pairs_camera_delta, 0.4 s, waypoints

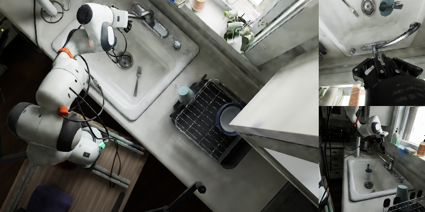R -146 -400 1237, 34 -23 91, -59 -81 1, 22. Camera 1629, 0 -4 -100

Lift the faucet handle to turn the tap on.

position x=+5 y=-14 z=+8 rotation rx=-1.4 ry=+0.2 rz=+2.7 grip=-1
